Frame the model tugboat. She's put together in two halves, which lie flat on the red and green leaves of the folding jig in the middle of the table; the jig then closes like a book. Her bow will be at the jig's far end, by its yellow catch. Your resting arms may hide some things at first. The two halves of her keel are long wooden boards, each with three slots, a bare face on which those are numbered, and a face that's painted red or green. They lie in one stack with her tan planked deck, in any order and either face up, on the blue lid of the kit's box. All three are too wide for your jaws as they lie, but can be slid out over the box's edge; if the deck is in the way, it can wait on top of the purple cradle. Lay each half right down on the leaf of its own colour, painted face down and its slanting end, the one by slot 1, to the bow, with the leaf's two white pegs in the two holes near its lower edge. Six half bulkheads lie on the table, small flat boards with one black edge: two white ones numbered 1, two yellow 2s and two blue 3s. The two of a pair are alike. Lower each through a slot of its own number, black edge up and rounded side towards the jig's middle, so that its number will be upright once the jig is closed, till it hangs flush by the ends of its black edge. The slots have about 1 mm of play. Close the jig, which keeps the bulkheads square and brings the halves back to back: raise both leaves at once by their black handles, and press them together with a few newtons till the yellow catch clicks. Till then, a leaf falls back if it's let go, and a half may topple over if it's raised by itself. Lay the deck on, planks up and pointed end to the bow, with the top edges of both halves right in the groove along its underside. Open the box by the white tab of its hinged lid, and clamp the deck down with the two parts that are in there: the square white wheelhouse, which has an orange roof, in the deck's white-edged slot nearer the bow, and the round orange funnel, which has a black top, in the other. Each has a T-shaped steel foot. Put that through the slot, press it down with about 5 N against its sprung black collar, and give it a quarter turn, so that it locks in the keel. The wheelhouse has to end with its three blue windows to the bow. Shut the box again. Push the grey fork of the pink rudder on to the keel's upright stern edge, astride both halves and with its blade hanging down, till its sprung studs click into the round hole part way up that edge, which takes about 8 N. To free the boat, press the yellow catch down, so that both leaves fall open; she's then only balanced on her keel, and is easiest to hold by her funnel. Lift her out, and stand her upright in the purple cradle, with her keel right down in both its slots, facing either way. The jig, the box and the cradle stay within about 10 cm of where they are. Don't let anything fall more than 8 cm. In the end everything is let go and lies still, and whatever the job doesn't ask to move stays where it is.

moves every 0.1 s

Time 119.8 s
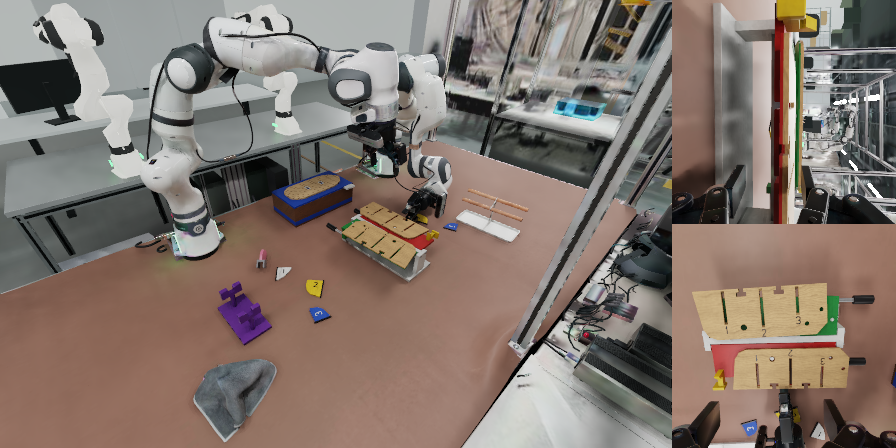C535 R539606477515598515431500572084e410531479 L566669505435511425492401492047e581550588

L508492517497502501500
L504493513497501501500
L501493510496501501500
L499493509496502501500
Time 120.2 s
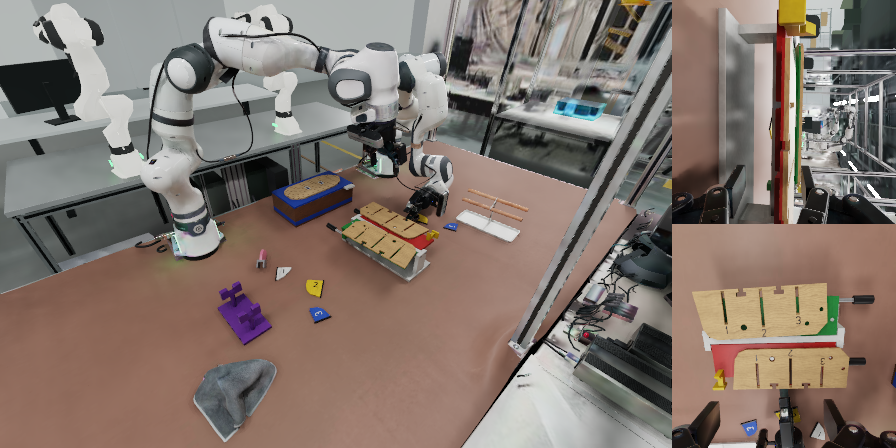C535 R539606477515598515431500572084e410531479 L568668507435511425493401491047e582550589

L499494508496502501500
L499494508496502501500
L500495507497501501500
L501497505
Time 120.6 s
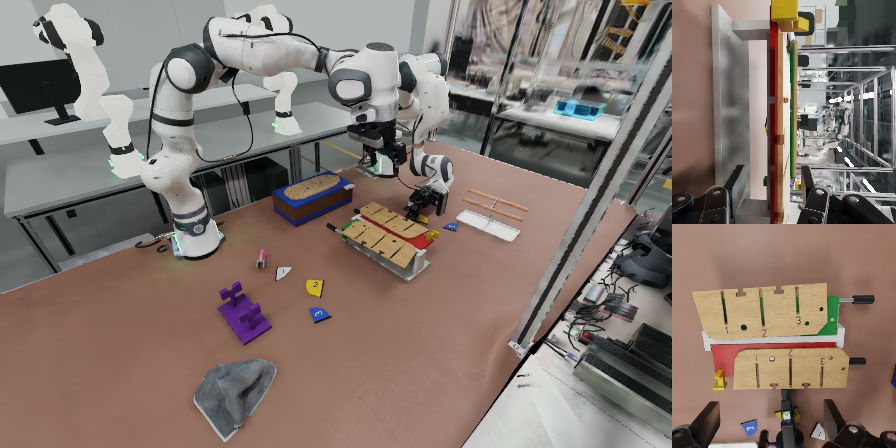C535 R539606477515598515431500572084e410531479 L568667508434509425493400494047e583550589

L500499502
L498499500
L497500499
L498500499
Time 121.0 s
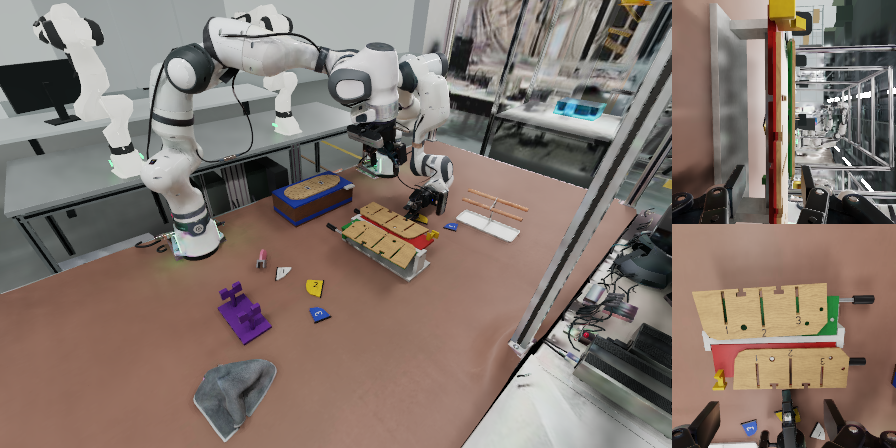C535 R539606477515598515431500572084e410531479 L568667509434508425494400495047e584550589

hold
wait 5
R498498498504503499500 L502493500
R497496495508506498500 L503485501
R493491490517512497500 L504469504500500498500
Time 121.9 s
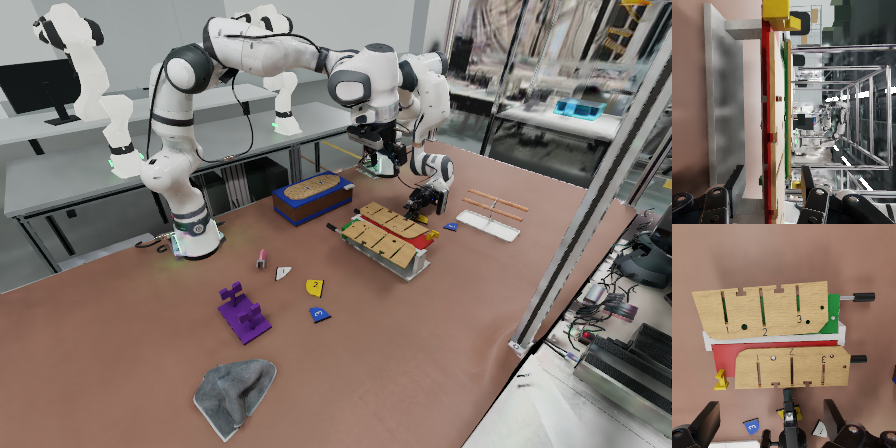C535 R539606476517597518433498574084e409531479 L568665508434507425494400496047e584548591

R489486486525517497500 L506456507501501497500
R483478480534522497500 L506451508500502490539
R480473476540526498500 L505449507500504483539
R478477476542525500500 L501452504497507470538
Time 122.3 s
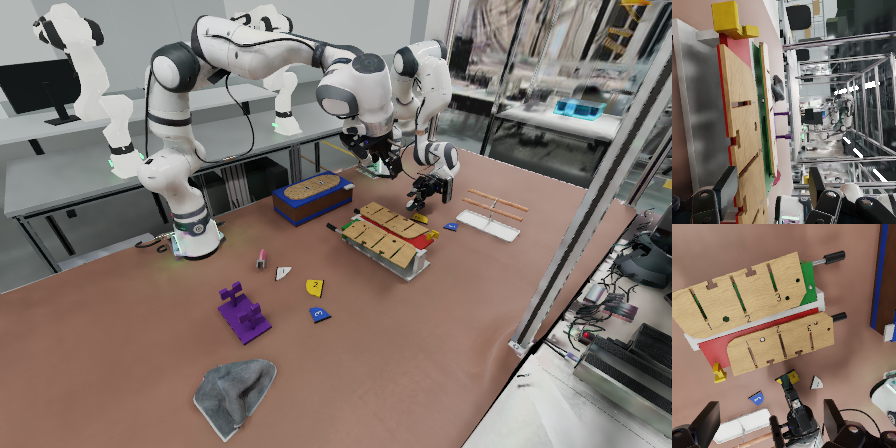C535 R537602469526586544450473583084e406530474 L571653509432514428482402498065e583538602

R477483479542523503500 L496455501495510459526
R478502483541520505500 L492455498492515451514
R481518486542518506500 L490453497491519447500
R484540487541515507461 L492452496491524447500
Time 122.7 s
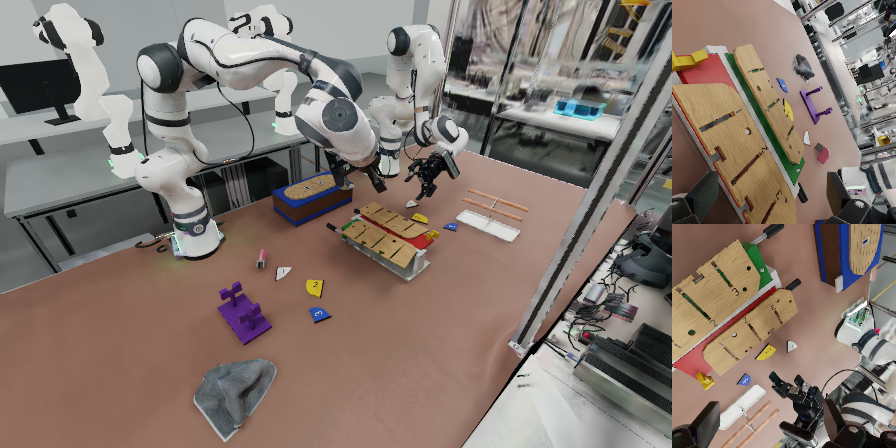C535 R530603462536564568470439573084e404530468 L570641510435544438438423511085e579526623

R488556485540513508461 L494452493491527448500
R493568484538510509463 L495454489492531450500
R496574485536508508478 L495456486493533453500
R498574485535506508493 L494461484496533458500
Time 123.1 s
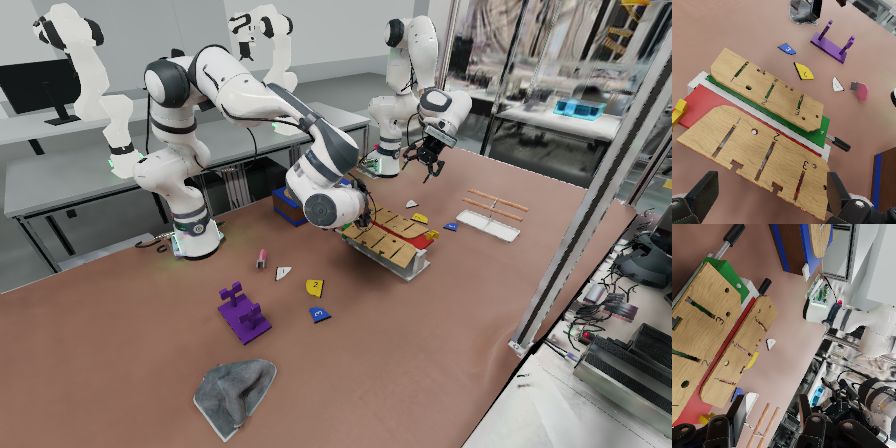C535 R525625457539540583485414549046e412538458 L569627510448572454416466542085e578521639

R499573484534505508500 L494465484497532463500
R501568483533503508500 L494472484499527470500
R504564480532502507500 L493477486500523476500
R508555482528501505500e530581450 L491484489502517483500
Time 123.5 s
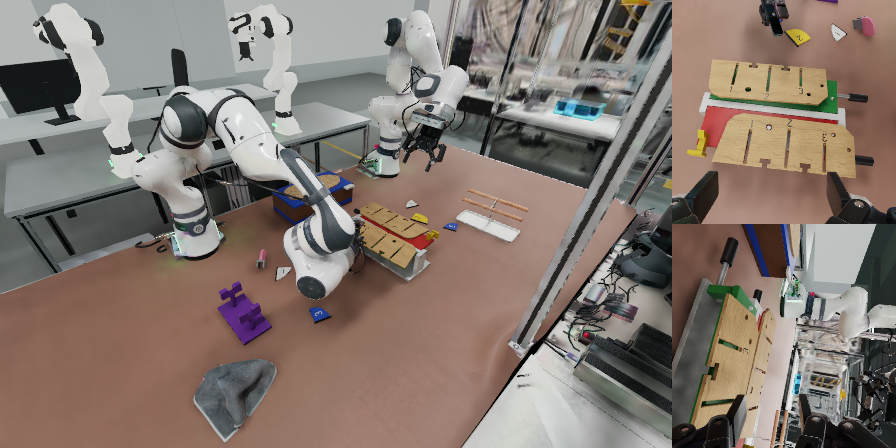C535 R520648453540518590496402521046e423555445 L570618508463586464426496567085e577521641

R510549484525500505500e523579455 L492489491503512488500
R513539490520500503500 L492494493503507494500
R515531494515500502500 L493498494503503498500
R516521499509500501500 L493501495503501500500
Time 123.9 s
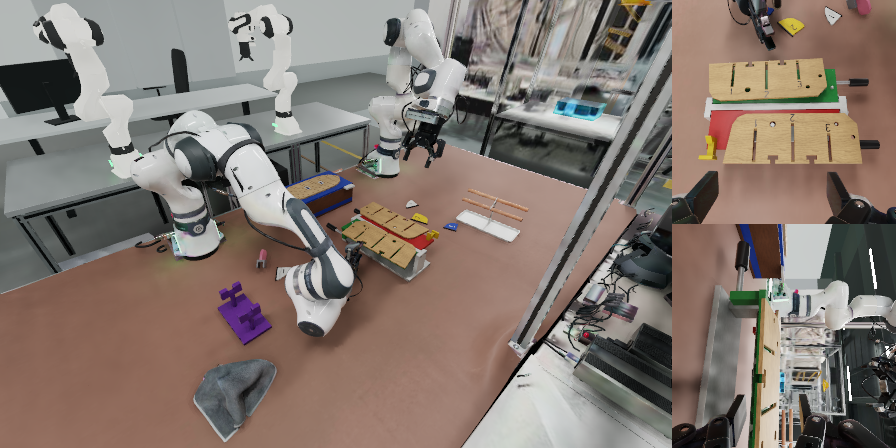C535 R520664451541504591500400505046e428572435 L570615507468589467431502573085e577521641

R516513502506499501500 L493502495503500500500
R514502501504499500500 L493502495503500501500
R512496499504500500500 L493502495503500501500
R510494498503500501500 L493502494503500501500
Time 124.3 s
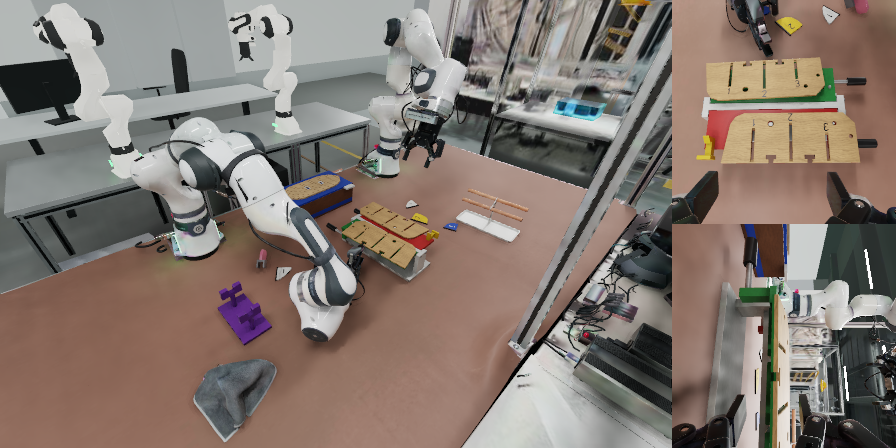C535 R522668452540503591499400503046e430577434 L569615507467589468432501573085e577521641

R509494498504500501500 L495502493
R509494498504500501500 L497503494
R508495499504500501500 L499503496
R507496499 L501502498
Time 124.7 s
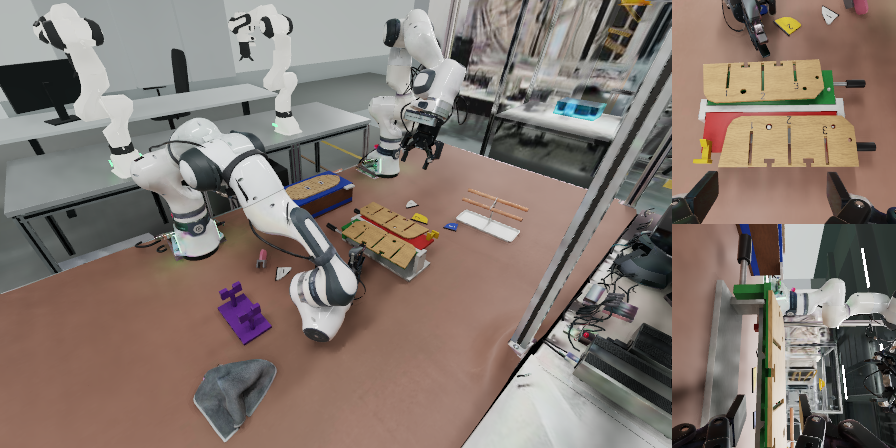C535 R523666451541501591500400501046e430578434 L568616506467589469432500573085e576521639

R505499500
R503501500 L501498502
L501498502
L501498503
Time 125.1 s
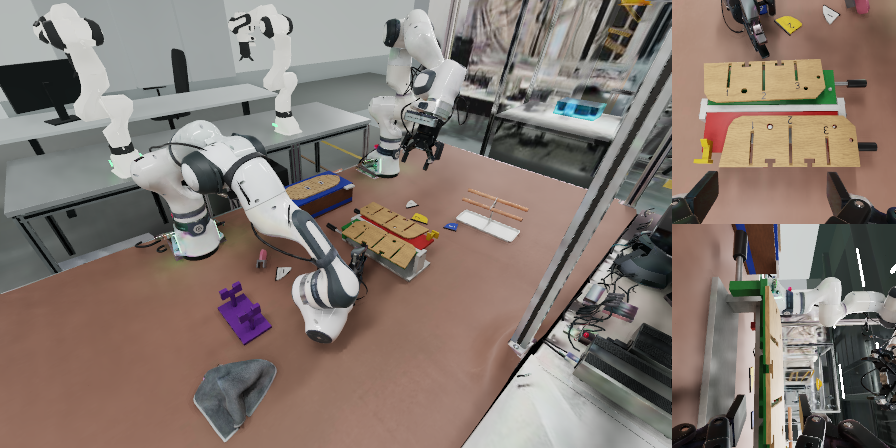C535 R524666451540499591500400499046e430580434 L568616505467589469431500573085e576521638

L500498503
L500498503
L499498502
L499498502
L499498502
L499498502
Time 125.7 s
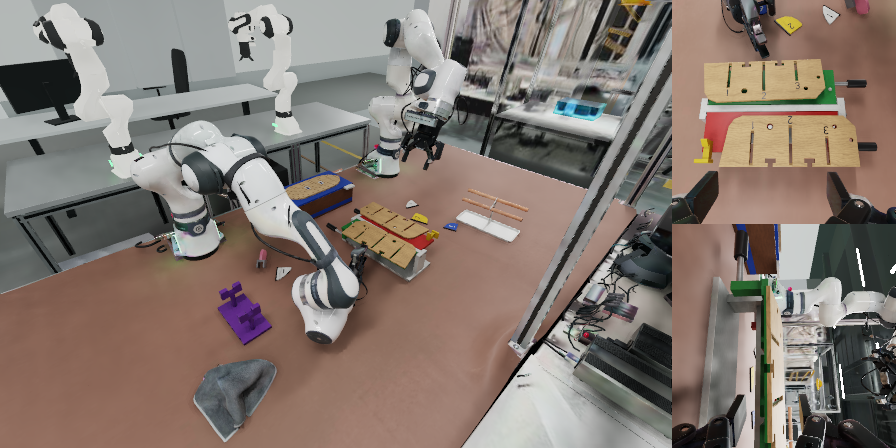C535 R524667451540499591500400499046e430580434 L568616505467589469431500573085e576521638

L500499502
L500500502
L500501502
L500502502
L500502502
L500502502
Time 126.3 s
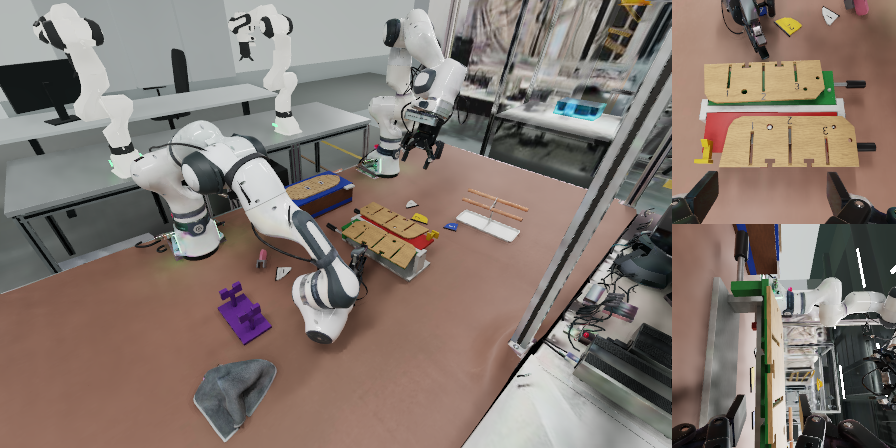C535 R524667451540500592500400499046e431580434 L568615505467589469431500573085e576521639

L500501502
hold
hold
hold
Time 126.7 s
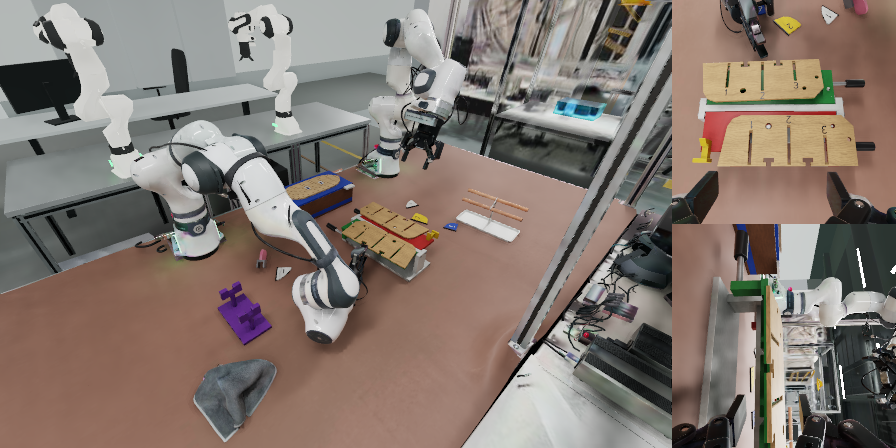C535 R524666451540500592500400500046e431580434 L568616506467589470431499573085e576521639

hold
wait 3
R500500506
R502500510
R504500515
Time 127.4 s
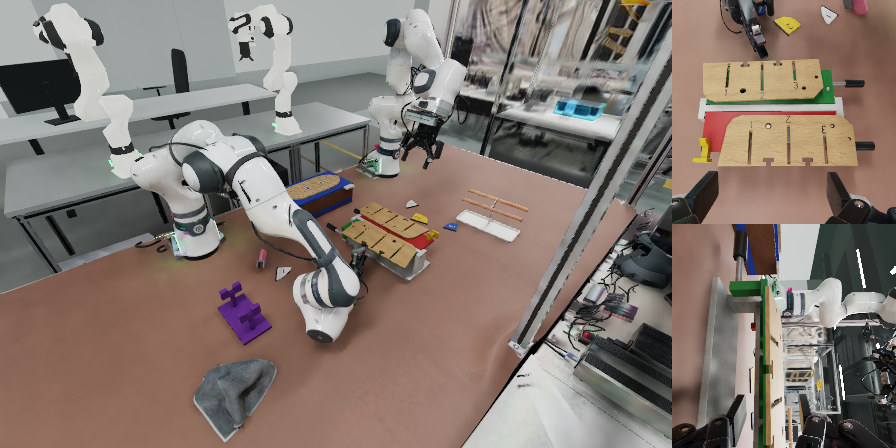C535 R524666452540500592500400499046e431579434 L568616506467589470432500573085e576521639

R506500517
R508500518
R509501518
R508501517
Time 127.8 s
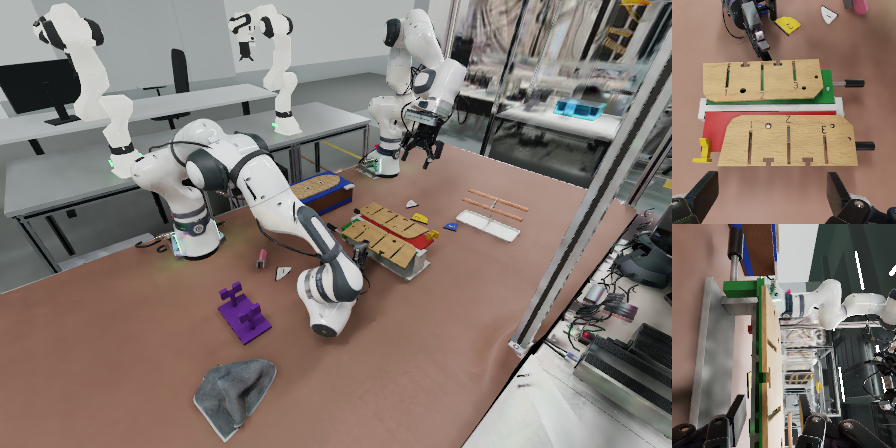C535 R526666457539499592501400499046e432579436 L568616506467589470432500573085e576521639

R508501515
R506501511
R504501506
R503501503
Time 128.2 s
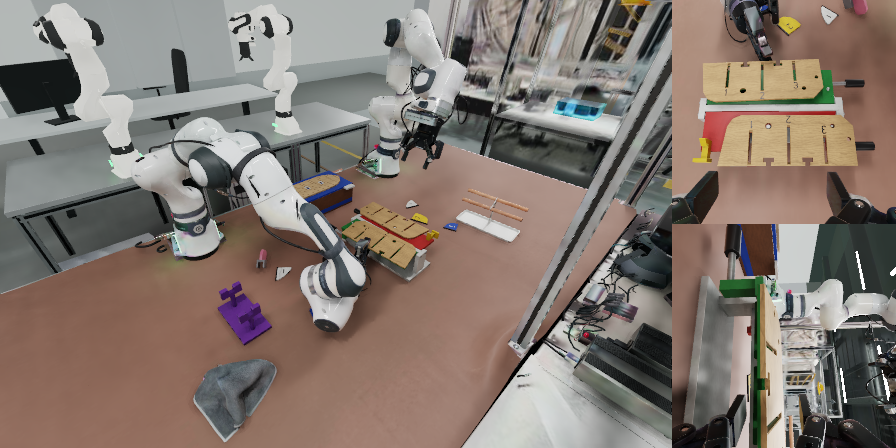C535 R527666460539500592501400499046e433578438 L568616506467589469432500573085e576521639

R502501501
R503501501
R502500501
hold
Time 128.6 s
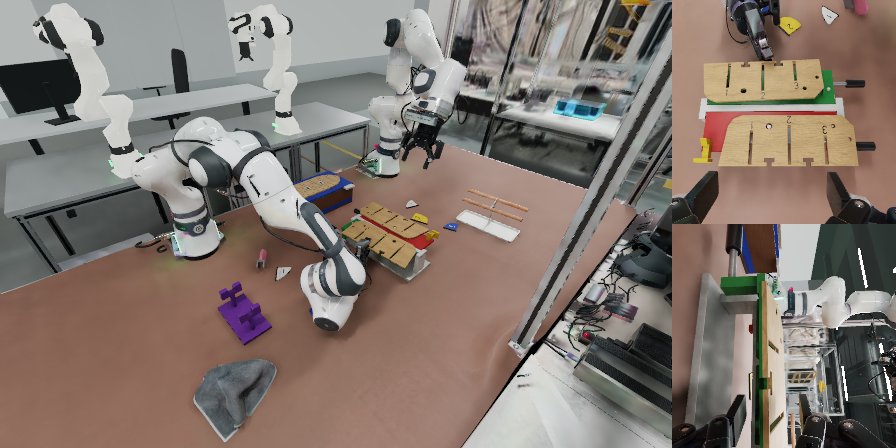C535 R528667461540500592501400500046e433578438 L568615506467589469431500573085e576521639

hold
R499499498
R499499498
hold
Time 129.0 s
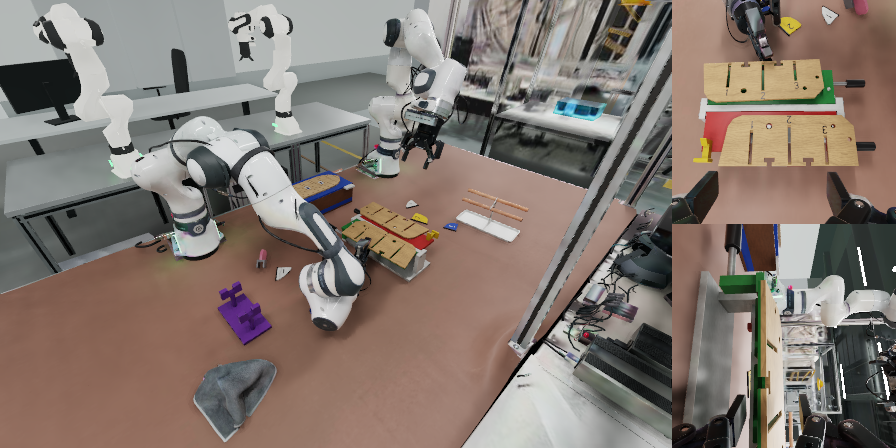C535 R528666460541500591500400500046e432577437 L568616506467589469431500573085e576521639

hold
hold
R500501501499499500460
R500501501499499500460
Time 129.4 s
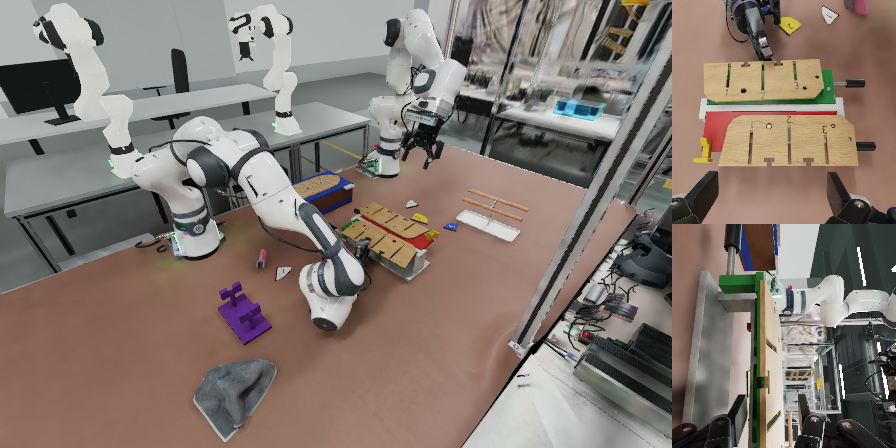C535 R528666460541500591500400499036e432577437 L568616506467589469431500573085e576521639

R500501501499500500460
R500501501499500500471
R500501501499499500486
R500501501499499500491
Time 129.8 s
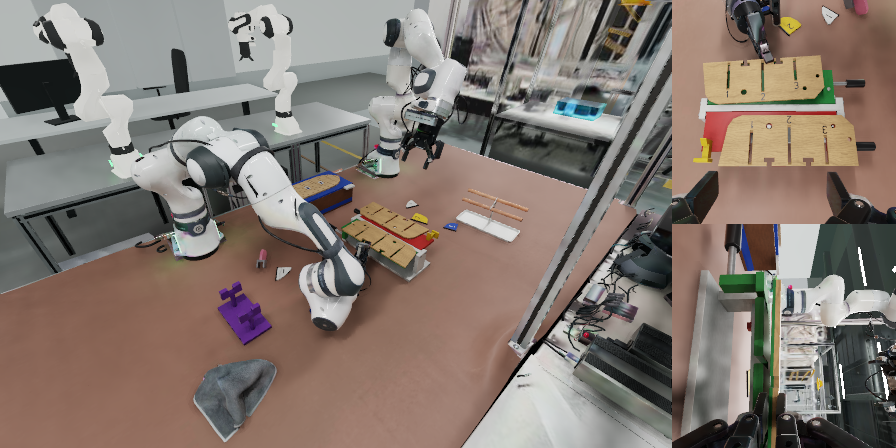C535 R528666460541500591500400500009e432577437 L568616506467589469431500573085e576521639

R500501501500499500491
R500501501500499500491
hold
hold
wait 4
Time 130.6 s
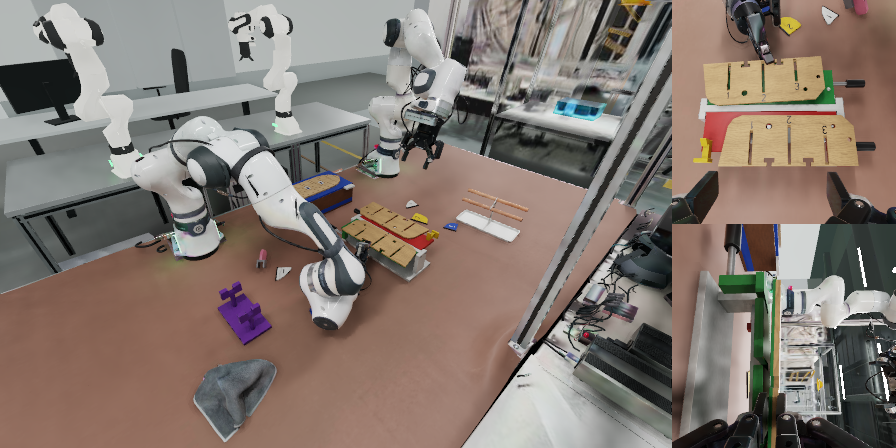C535 R528666460540500591500400500009e432577437 L568616506467589469431500573085e576521639

R499501498
R499501498
R499501498
R499501498
R499501498
R499501498
R499501498
R499501498
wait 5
R499496501
R498492502
R492492507500501500491
R486492511500502500491
R480492516500503500491
R475492521500504499491
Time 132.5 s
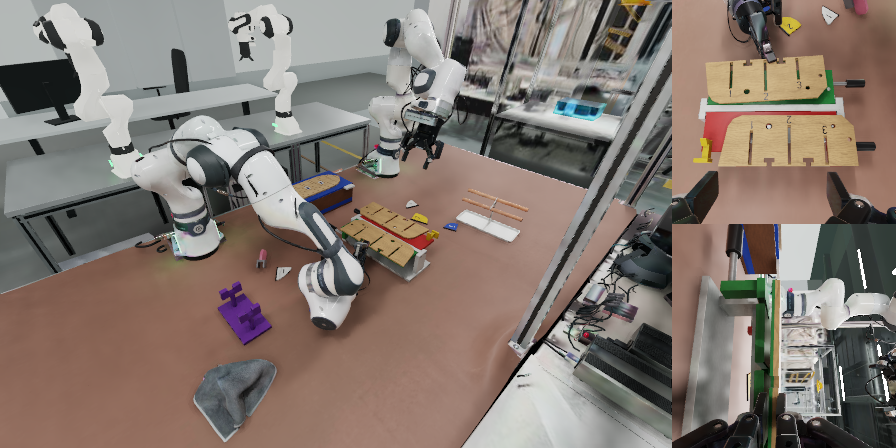C535 R526666462540499592499400500009e432576438 L568616506467589469431500573085e576521639

R473492523499505499491
R473491523499506499491
R476491521499506500491
R480490519499507500491
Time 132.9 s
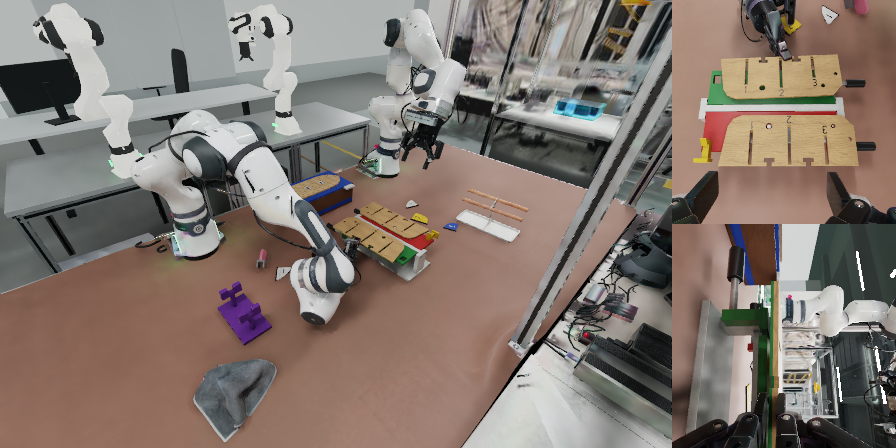C535 R518667467540499591498400499009e431572439 L568616506467589469431500573085e576521639

R487490514499507500491
R493489509499506500491
R499489506499506500491
R502489504499506500491
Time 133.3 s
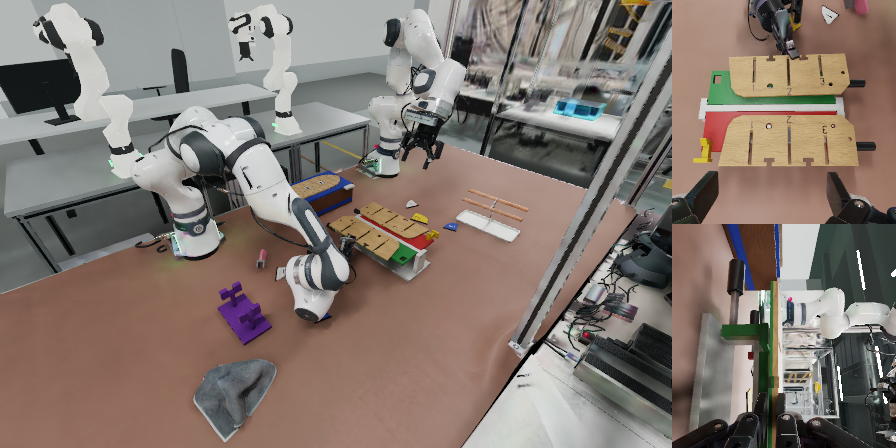C535 R515667469541499591499400499009e430569439 L568616506467589469431500573085e576521639

R502489503499506499491
R502489504499506499491
R500490505499505500491
R498493506500503501491
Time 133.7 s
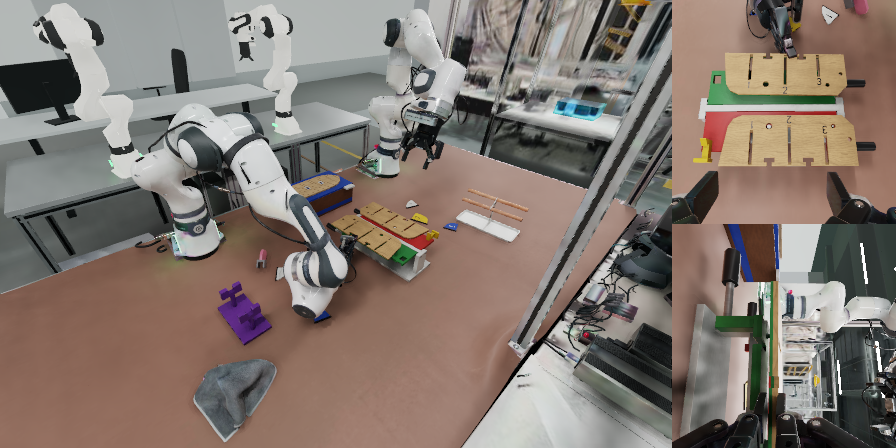C535 R517664468545500589497400501009e429566440 L568616506467589469431500573085e576521639

R496497506
R497501505
R498504503
R500504501
